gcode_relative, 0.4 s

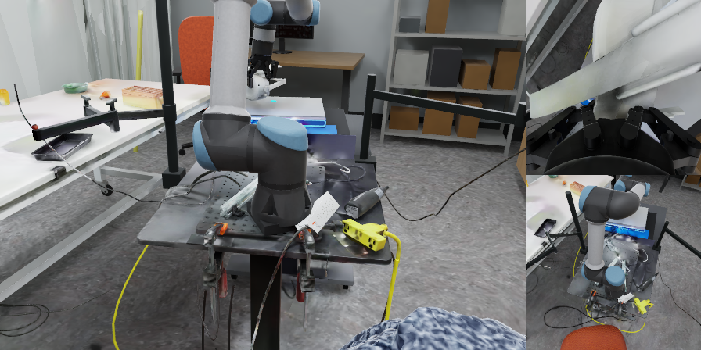R 611 -150 202, 1 13 -99, 17 -98 -13, 51. Camera -928 379 534, 87 -31 -39, -34 -94 0

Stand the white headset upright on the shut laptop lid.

G91 G1 X0.2 Y0.3 Z-16.4 A0.0 B0.0 C0.0 S11.3
